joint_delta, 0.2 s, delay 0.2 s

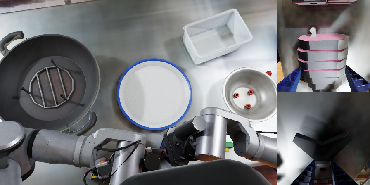R joints -22 -46 44 -133 -49 85 62, 190 -82 15, -2 26 -97, -100 -8 0, 29. L joints -66 32 -81 -125 56 88 -114, 179 17 19, 0 0 -100, 100 9 0, 78. Camera 155 11 838, 30 -5 -95, -17 -99 0

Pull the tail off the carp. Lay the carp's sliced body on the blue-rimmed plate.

R510479488498486486486471 L500502498499498497500459
